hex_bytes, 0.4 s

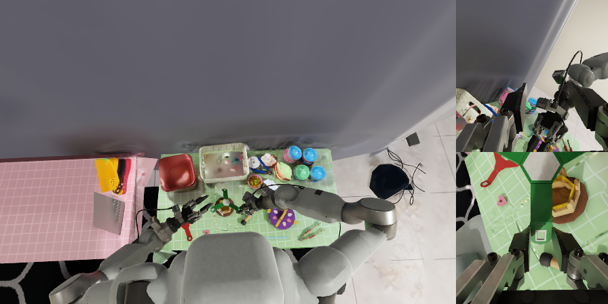R 37 1357 216, -61 79 -7, 41 39 83, 26. L -98 1161 226, 84 -14 53, 40 -51 -76, 45. Camera 1486, -1 93 36, 100 1 0

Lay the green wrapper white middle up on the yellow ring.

7839079245FA7155C8FF58027FD8017FF7FF8008C2
